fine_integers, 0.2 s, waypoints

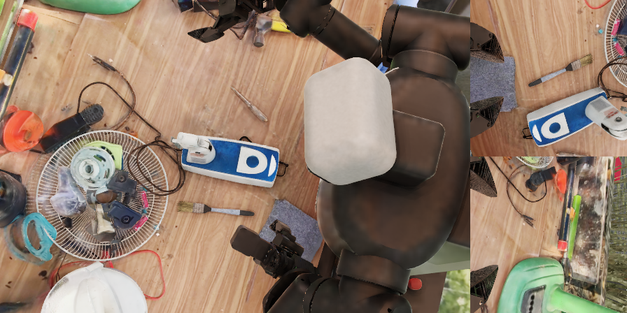R 492 -343 215, 80 21 -56, 27 -96 3, 92. L 155 107 151, 29 -30 -91, -24 -94 23, 49. Camera 184 257 1552, 7 -22 -97, -96 -29 0
49156,-34317,21505,-26646,-3810,-14108,9240,15509,10707,15124,28135,-2908,4733,4861

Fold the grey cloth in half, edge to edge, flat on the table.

49156,-34318,21505,-26646,-3810,-14108,9240,12931,8061,12076,27976,-3137,1686,3091
